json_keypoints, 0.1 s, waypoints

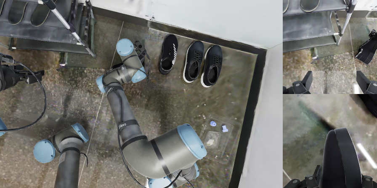R 603 21 78, 8 -7 -99, -60 -80 1, 64. L 374 359 422, 47 -2 -88, 1 -100 3, 88. Camera 336 -112 1079, 9 3 -100, 27 -96 0
{"right": {"points": [593.7, 29.0, 197.3, 628.5, 54.5, 77.7, 578.0, -12.7, 78.2]}, "left": {"points": [317.7, 361.9, 528.4, 374.4, 305.2, 424.1, 373.6, 412.7, 420.8]}}

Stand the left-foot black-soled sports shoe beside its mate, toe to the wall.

{"right": {"points": [583.2, 16.5, 201.8, 603.7, 32.6, 82.5, 584.9, -8.5, 82.3]}}
